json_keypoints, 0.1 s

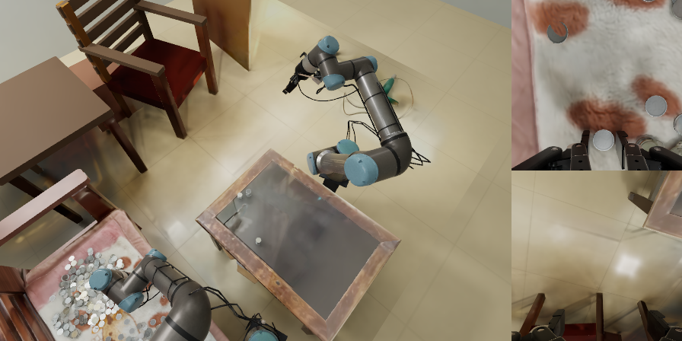R 380 -533 428, 48 1 -88, -3 100 -1, 88. L 608 517 24, -2 -11 -99, 31 94 -11, 32. Camera 51 436 1373, 23 -44 -87, -89 -46 0
{"right": {"points": [322.7, -533.7, 532.9, 382.0, -586.7, 428.1, 378.7, -479.2, 427.1]}, "left": {"points": [610.5, 530.5, 143.3, 616.2, 541.4, 21.1, 600.1, 492.7, 26.9]}}

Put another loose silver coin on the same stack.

{"left": {"points": [610.1, 531.3, 141.0, 615.8, 542.4, 18.9, 599.7, 493.8, 24.6]}}
